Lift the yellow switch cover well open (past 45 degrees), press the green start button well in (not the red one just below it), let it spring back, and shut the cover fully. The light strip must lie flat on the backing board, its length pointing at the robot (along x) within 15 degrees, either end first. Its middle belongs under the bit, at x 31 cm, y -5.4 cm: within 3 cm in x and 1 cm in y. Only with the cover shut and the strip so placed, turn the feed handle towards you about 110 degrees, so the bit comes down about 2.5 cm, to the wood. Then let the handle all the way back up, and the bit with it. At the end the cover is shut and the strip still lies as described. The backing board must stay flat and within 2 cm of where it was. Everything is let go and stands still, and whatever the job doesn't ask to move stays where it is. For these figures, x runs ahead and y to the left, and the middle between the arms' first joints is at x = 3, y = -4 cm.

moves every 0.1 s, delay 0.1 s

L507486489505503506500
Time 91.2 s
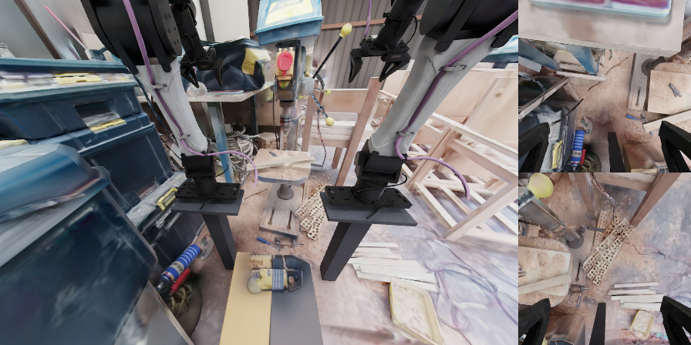C535 R588514395502589546600502491090 L453511410506588547599500487090

L515471477509506513500
L520459466514508517500
L517452460517508518500
L509454462518507518494
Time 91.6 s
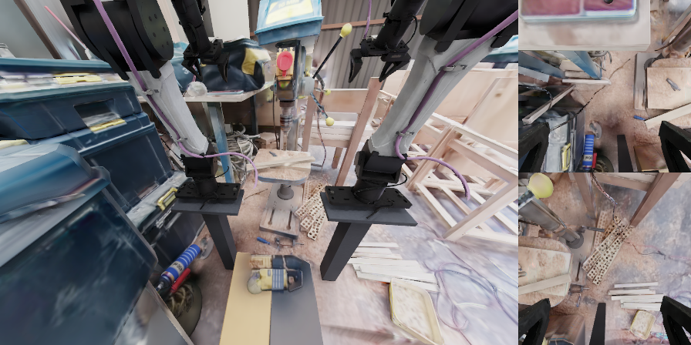C535 R588514395502589546600502491090 L461504404503584554597511477090

L505460466517507518494
L503467471517508517494
L501469475517508515500
L498471479518508514500
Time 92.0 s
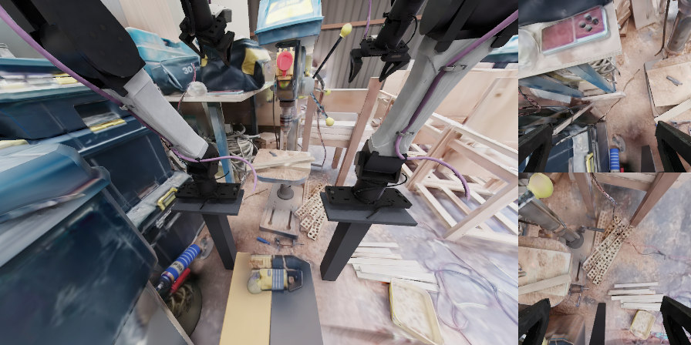C535 R588514395502589546600502491090 L468493392501573568588532465083

L498472482519509512500
L499474486520510511495
L500476489520511511495
L502479493520512511495
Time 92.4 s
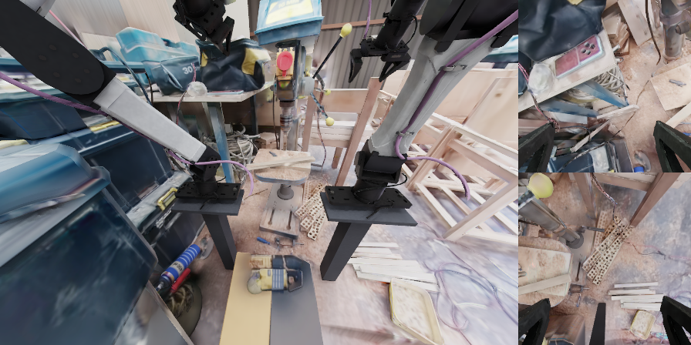C535 R588514395502589546600502491090 L471485385508560580577547457080

L505480497520512511500
L509482499521512510500
L511482498521513509500
L513483497522513508500
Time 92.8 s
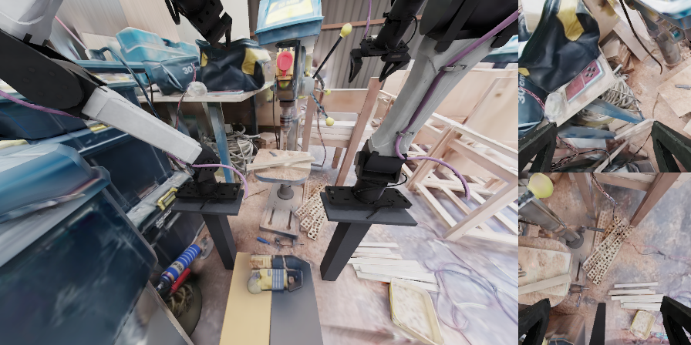C535 R588514395502589546600502491090 L476482381522545587560564452077

L514483497522513507500
L516487497522513507494
L518488496522512506494
L521491493522512506494
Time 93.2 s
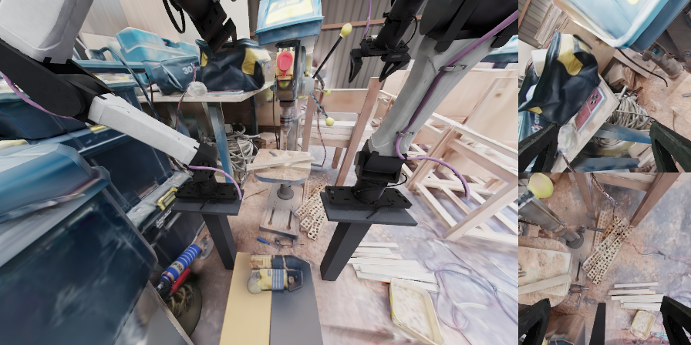C535 R588514395502589546600502491090 L482481378535533588545576453073

L525493491522513506500
L526498489521511507500
L527501488521510508500
L528503486520509508495
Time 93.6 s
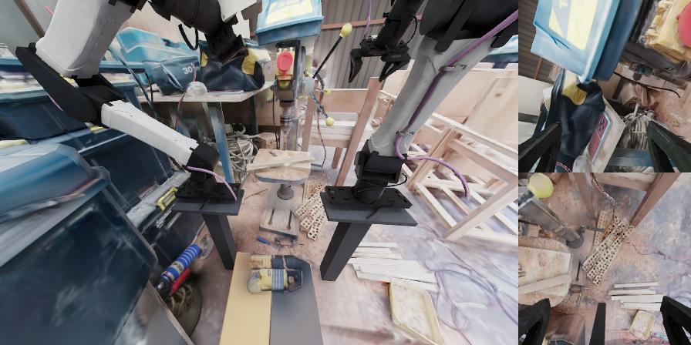C535 R588514395502589546600502491090 L493485373550519584525590465069

L529506485519509508495
L519500490514505504500
L518499492513504504500
L517498494511503503500
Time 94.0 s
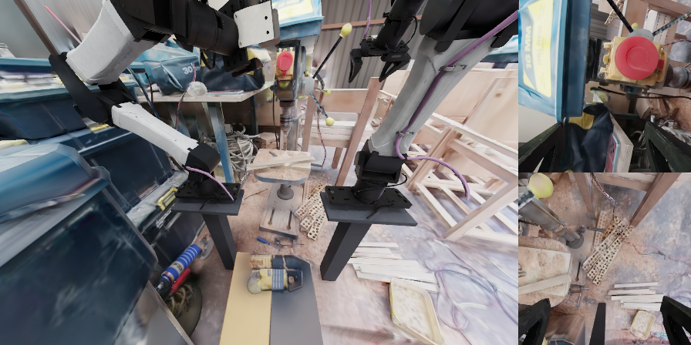C535 R588514395502589546600502491090 L501491369557513581510597477065

L519502493511504504500
L515500494509503503500
L515498495507504502500
L514497496505503501500
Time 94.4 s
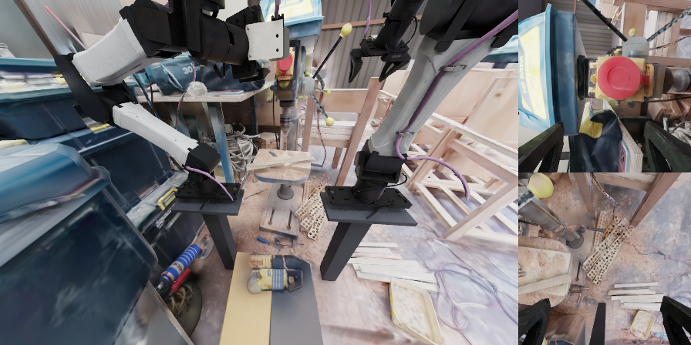C535 R588514395502589546600502491090 L507493367559509580502599487065

L514499496505503501500
L513500496504503501500
L511500497504503501500
L509497498502502500500
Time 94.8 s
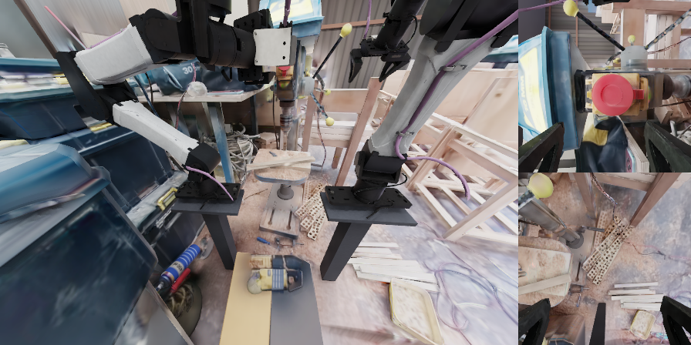C535 R588514395502589546600502491090 L510495366562507578498600492065

L508498499502502500495
L509499499502502500495
L508499500
L506499500
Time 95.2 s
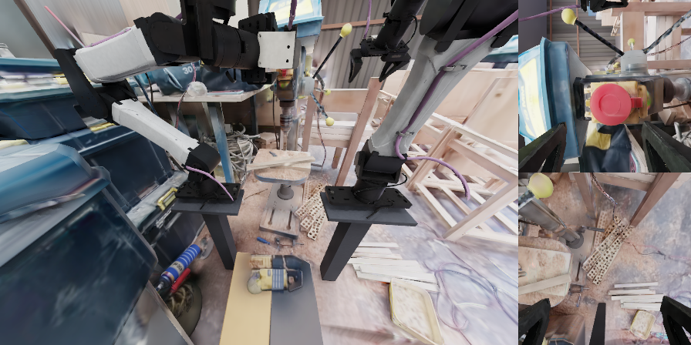C535 R588514395502589546600502491090 L513495365562507578495600495061

L504497500
L502497500
L501497500
L501497501
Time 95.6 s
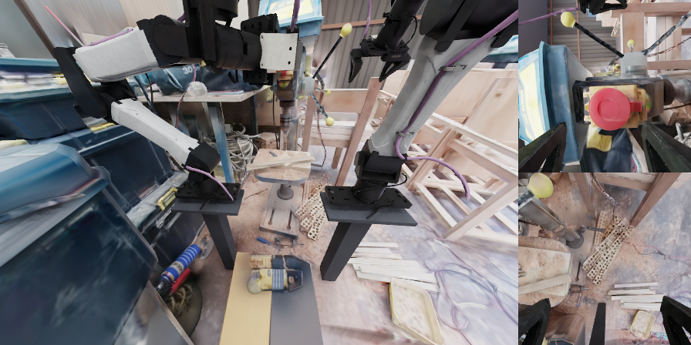C535 R588514395502589546600502491090 L513495365563507577495600496061

L501498500
L500498500
hold
hold
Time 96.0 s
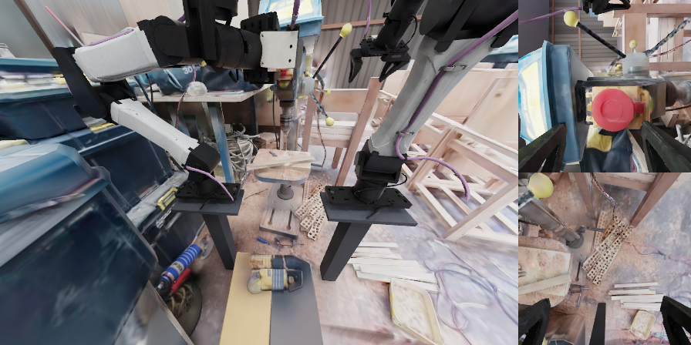C535 R588514395502589546600502491090 L514495365563506578497600495061

hold
L503502505
L506504510
L508504513
L510502511
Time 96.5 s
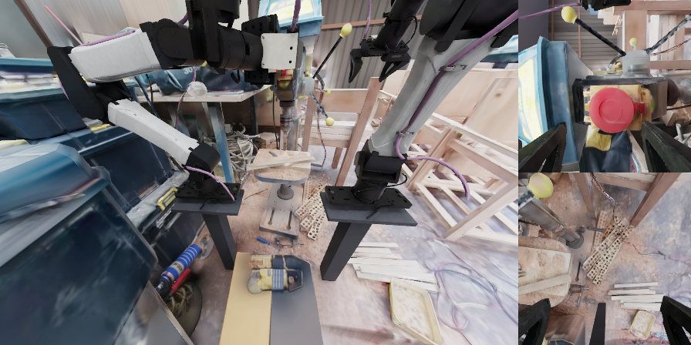C535 R588514395502589546600502491090 L514496368561506579497600495061

L509498506
L507496503
L504492498
L502488496
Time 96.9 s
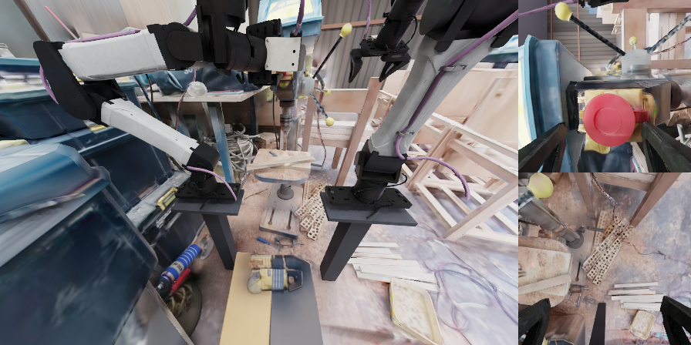C535 R588514395502589546600502491090 L516496371562506578496600495061

L499482492
L497476490
L495472489
L493470492
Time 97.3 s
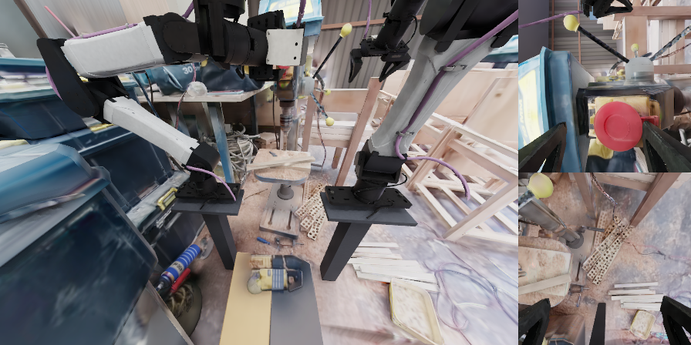C535 R588514395502589546600502491090 L517492367565506576495600496061

L492466496500497498500
L492465500500496498500
L492468505499496498500
L493471507499496499500
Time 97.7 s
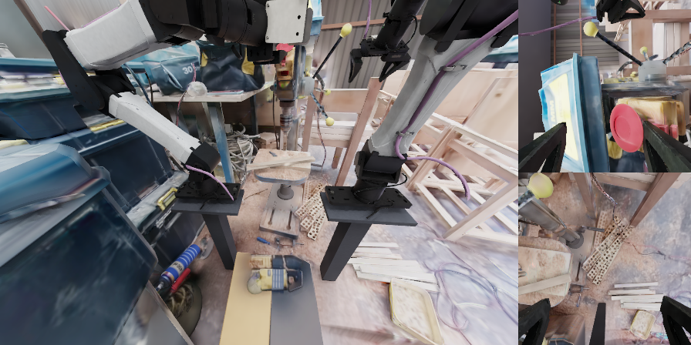C535 R588514395502589546600502491090 L517484365565506576495600497061

L494477506
L495480506
L491485497
L487487489
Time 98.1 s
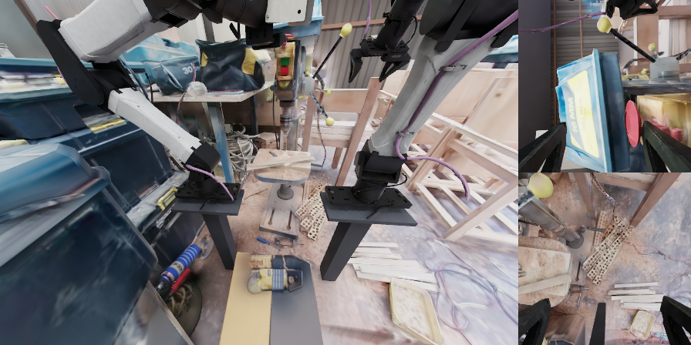C535 R588514395502589546600502491090 L517479366564506577495600497061

L481499481499499498479
L477510479499497498479
L479527489499494499469
L482540500500492500479
